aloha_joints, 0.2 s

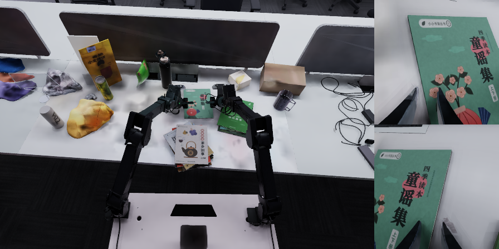R joints 13 146 117 -19 -15 7, 612 -106 16, 55 41 -72, 30 -91 -29, 27. L joints -21 145 115 -16 7 -18, 598 62 16, 60 -35 -72, -19 -93 31, 26. Camera -166 26 978, 54 1 -84, 3 -100 1
[-0.374, 2.529, 2.006, -0.276, 0.119, -0.306, 0.30, 0.225, 2.552, 2.045, -0.328, -0.267, 0.130, 0.31]

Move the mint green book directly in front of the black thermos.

[-0.397, 2.552, 2.026, -0.287, 0.150, -0.314, 0.30, 0.251, 2.568, 2.054, -0.356, -0.297, 0.140, 0.31]
